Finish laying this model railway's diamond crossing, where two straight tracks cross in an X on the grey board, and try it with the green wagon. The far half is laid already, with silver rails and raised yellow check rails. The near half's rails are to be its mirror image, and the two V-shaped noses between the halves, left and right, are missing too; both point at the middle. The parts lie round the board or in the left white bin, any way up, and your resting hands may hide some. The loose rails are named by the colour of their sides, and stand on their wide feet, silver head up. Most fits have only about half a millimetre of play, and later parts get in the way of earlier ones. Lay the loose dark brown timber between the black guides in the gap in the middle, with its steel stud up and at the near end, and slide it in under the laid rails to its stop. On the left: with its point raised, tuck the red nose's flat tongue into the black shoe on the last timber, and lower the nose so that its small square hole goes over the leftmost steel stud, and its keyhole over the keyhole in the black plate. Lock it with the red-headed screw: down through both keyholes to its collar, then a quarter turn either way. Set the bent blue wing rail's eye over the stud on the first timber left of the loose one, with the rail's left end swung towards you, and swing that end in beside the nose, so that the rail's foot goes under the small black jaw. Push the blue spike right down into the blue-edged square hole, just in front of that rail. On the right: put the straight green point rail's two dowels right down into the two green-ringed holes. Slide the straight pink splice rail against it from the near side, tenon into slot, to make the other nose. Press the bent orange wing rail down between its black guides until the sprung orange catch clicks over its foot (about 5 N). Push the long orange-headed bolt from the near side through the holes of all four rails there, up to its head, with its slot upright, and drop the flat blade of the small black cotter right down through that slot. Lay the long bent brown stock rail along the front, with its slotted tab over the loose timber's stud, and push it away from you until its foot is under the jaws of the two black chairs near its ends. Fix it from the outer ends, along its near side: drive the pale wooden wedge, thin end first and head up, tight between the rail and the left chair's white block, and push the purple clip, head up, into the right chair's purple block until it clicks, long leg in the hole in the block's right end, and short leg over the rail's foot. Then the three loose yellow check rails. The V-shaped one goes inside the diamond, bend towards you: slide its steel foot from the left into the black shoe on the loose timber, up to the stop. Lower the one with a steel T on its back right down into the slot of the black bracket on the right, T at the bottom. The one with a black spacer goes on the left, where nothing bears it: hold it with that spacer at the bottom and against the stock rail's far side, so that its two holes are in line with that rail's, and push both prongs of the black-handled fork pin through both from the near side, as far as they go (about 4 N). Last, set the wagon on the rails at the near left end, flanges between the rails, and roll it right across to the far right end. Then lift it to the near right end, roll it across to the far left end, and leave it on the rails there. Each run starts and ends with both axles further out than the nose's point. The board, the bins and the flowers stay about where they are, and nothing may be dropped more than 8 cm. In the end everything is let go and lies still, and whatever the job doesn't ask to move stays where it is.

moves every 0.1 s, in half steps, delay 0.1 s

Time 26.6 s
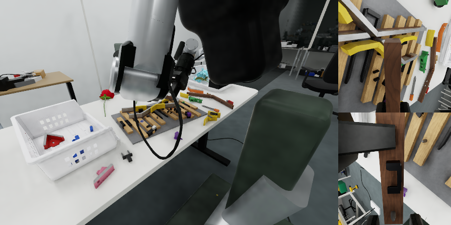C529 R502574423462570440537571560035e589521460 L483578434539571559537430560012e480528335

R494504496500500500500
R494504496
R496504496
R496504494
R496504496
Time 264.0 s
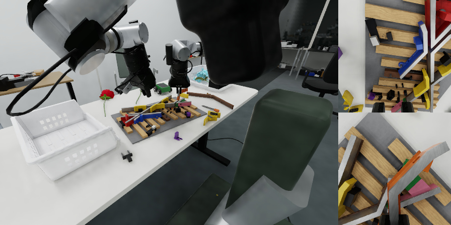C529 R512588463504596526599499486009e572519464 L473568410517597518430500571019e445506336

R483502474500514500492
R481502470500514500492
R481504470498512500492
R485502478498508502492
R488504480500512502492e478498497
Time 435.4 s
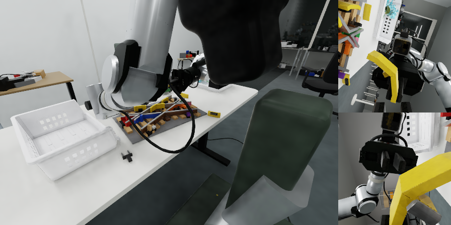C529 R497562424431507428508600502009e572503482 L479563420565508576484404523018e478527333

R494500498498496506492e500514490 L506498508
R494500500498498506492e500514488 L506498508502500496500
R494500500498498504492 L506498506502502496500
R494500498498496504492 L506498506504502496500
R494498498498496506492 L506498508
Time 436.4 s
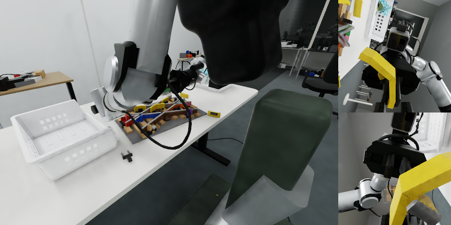C529 R495562425434499425499600499009e569507478 L481563423565500576479404519018e477528337

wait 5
L504500506
L510500512
L512500516
L512500514
L510500512
L510500512
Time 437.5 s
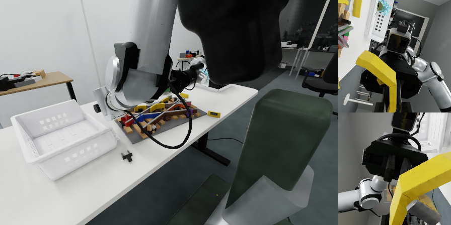C529 R495562424434499425499600499009e569507478 L483563425565501576479404519018e478528338

L510500512
L510500510
L508500510e494498496
L506500508e492496496
L504500504
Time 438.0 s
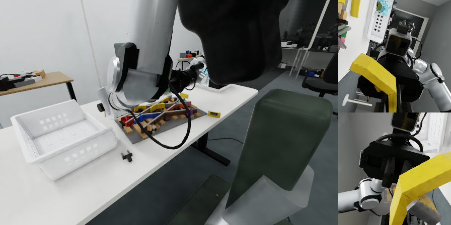C529 R495562424434499425499600499009e569507478 L485563428565500576479404519018e478528338

L504500506
L504500506
L506500508
L508500508
L508500508
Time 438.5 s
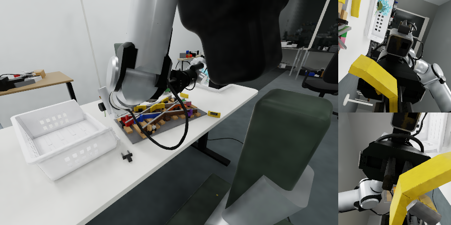C529 R495562424434499425499600499009e569507478 L486563429565501576479404519018e478528338

L506500508
L506500508
L506500508e492498498
L506500508e492498496
L504500502498500502482
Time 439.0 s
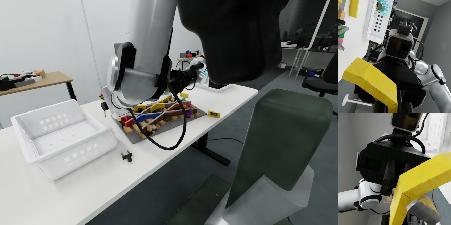C529 R495562424434499425499600499009e569507478 L488563431565500576479404519018e478528339

L500500502500500502482
L500500500500500500492
L500500500500500500492
L500500500500500500492
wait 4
R500500500500500500514
R500500500500500500511
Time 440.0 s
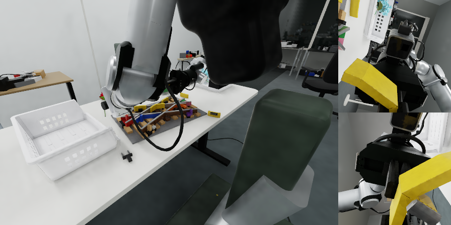C529 R495562424434499425499600499010e569507478 L488563431565501576480404519009e477528339

R508500510500500500507
R516500518
R521502524
R519502522
R519502522
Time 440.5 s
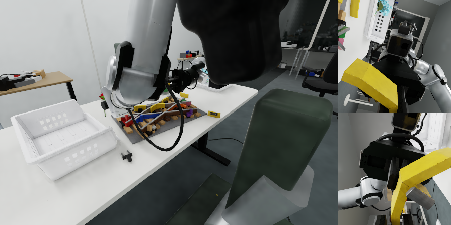C529 R498561428434498425499600499019e570506478 L488563431565501576480404519009e477528339

R521502522
R521502524
R519502522
R514508520508500502500 L500504500502506506492
R512514518514502504500 L500506500504510510492
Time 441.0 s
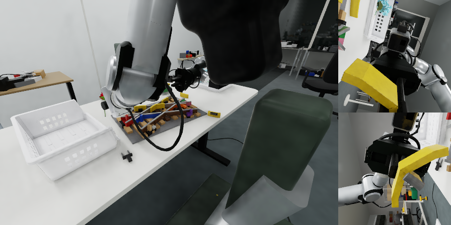C529 R502562433434499425499600500019e572505480 L488563431566501575480404519009e476528339

R510516516516504504500 L498510502506518518492
R510512512512502504500 L498514500509524524492e455486537
R508510512512502506500 L496512502511526526492
R506510512512502506500 L496514502509528526492
R508510512512502504500 L496514504509526526492
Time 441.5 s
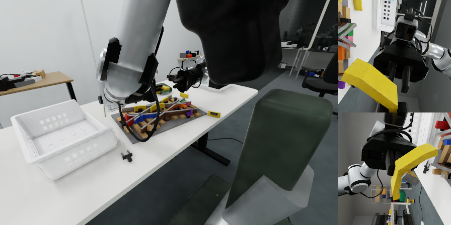C529 R505565436432505427495599512019e575504481 L488566431578509562501401513009e469525347

R508510512512502504500 L494512504511526526492
R508510512512502504500 L494512502511526524492
R508510512512502504500 L494512502509526526492
R508510510510502504500 L496512502509526526492
R506510510512502504500 L494512502511526526492
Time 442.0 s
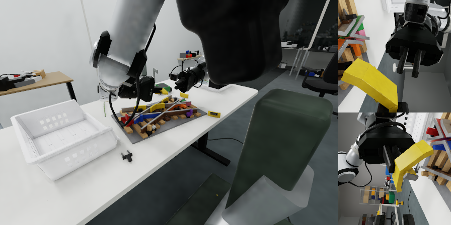C529 R507568439431511429492597523019e577503481 L488570431587523544526403500009e462521358

R506510512512502506500 L494512502511526526492
R508508512512502506500e518502498 L496512502509526526492
R508512512512504504500 L496512502509526524492
R508510512510504504500 L494510500511526524492
R508510510510502504500 L496510502511526526492
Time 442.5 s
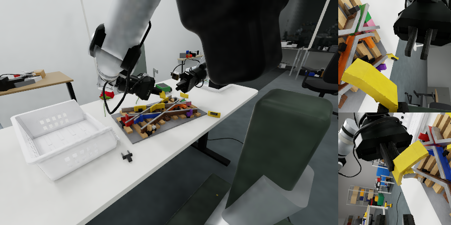C529 R509571442429516432488593534019e581503481 L487573431588540526545412483009e458517366

R506510512512502504500 L496510502511526526492
R508510512512502504500 L494512502511524526492
R508510510512502506500 L494512502511524526492
R508510510512502506500 L494512502511526526492
R508510510512502504500 L492510502511526526492
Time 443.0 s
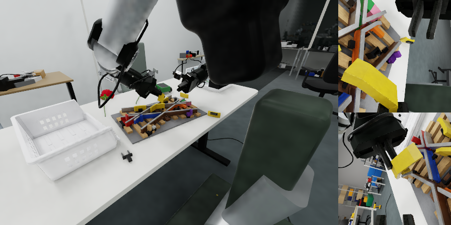C529 R511574444427520435485589544019e583502481 L487577431581558510557427463009e456514370

R508510512512502504500 L494510502511526526492
R506508512512502504500 L494512502511526526492
R506510512512502504500 L494512504511526526492
R508510510512502504500 L494512502511526526492
R508510510512502504500 L494510502511526526492
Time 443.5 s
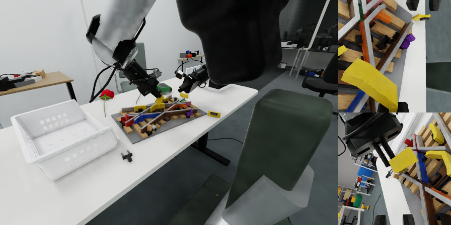C529 R513577447425524439483582554019e586502481 L486580431566575499561445443009e455512373

R508510510510502506500 L494512502511526526492
R508510510510502506500 L494512502511526524492
R508512510512504504500 L494512502511526524492
R506510512512504504500 L494512502511526526492
R508508512510502504500 L494512502511526526492
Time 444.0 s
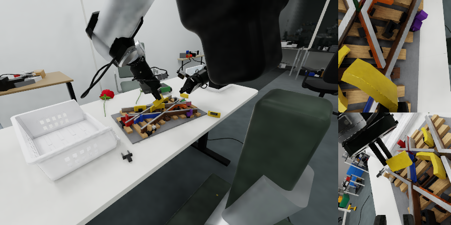C529 R515580450422528443481575563019e589502480 L484583432547588493555465425009e455511375

R506510512512502504500 L494512502511526526492
R508512514512502504500 L496512502511526524492
R508510512512502504500 L496512502511526524492
R508512512512502504500 L496512502511526526492
R508510512512502504500 L498512502511526526492
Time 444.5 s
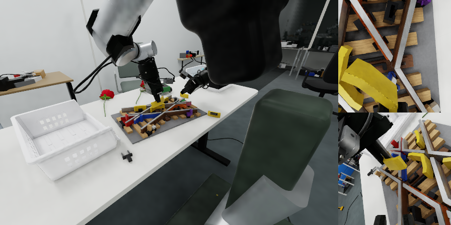C529 R516582452421530447479567571019e591503479 L483587432523597493542484410009e455510376

R508512512512504504500 L498512502511526524492e494492506
R508512512512504504500 L500514502511526524492e496492508
R508512512510502504500 L494514502511526526492
R504508510506502504500 L498516500506516514492
R500502504 L504516500
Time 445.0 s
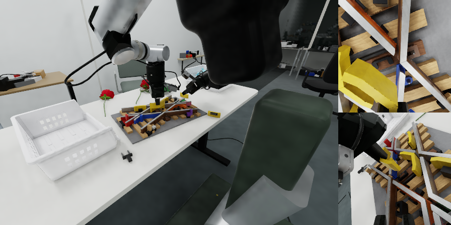C529 R519585455418533452478559578019e593504478 L482590433501600500523499403009e455509378

R500500500502500502500 L500516500
L500514498
R500502502 L500514498
R500502502502500500500 L500514498
L502512498
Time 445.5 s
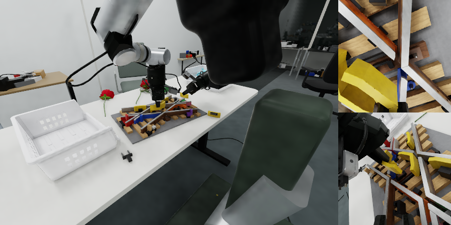C529 R519586456418533453478558579019e593504477 L482593433500600500521500402009e456510378

R500500500502500502500 L502510500
L502510500
L500510500
R500500502502500500500 L500510498
L500510498
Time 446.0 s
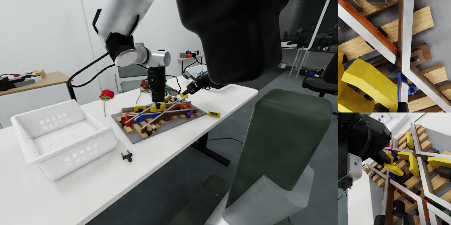C529 R519586456418533453478557579019e594504477 L482596433500600500521500402009e457511378

L502510498
R500502502502502502500 L502510500e498494506
L500508500e496492508
R502502500 L496506500
R500502502502500500500 L496508500
